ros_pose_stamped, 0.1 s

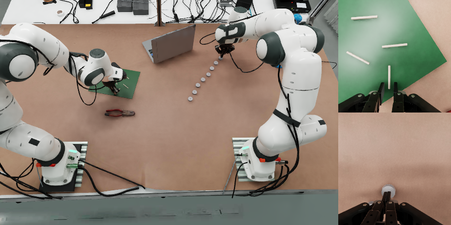R 657 -427 36, 0 0 -100, -1 -100 0, 3. L 394 286 16, 0 0 -100, -75 -67 0, 22. Camera -222 -25 1076, 40 -3 -91, -3 -100 2
right_pose: {position: {x: 0.6575, y: -0.4269, z: 0.0364}, orientation: {x: 1.000, y: -0.004, z: -0.002, w: 0.000}}
right_gripper: {position: 0.0034}
left_pose: {position: {x: 0.3940, y: 0.2855, z: 0.0155}, orientation: {x: 0.913, y: -0.408, z: -0.001, w: 0.000}}
left_gripper: {position: 0.0215}

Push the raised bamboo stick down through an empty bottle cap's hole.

right_gripper: {position: 0.0032}
left_pose: {position: {x: 0.3939, y: 0.2857, z: 0.0155}, orientation: {x: 0.913, y: -0.408, z: -0.002, w: 0.000}}
left_gripper: {position: 0.0186}
